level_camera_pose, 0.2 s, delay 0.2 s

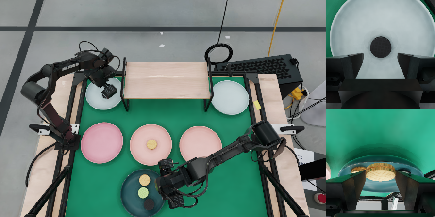R -7 965 71, -53 84 -15, 26 -1 -97, 46. L -302 958 531, 0 100 -2, -69 2 72, 58. Camera 1018, 0 91 41, 100 0 0
R498741268447584485526499403046 L425740383500600498431502572058

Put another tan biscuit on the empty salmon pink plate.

R513731273430568478529499404032 L425739383500600498431502572059
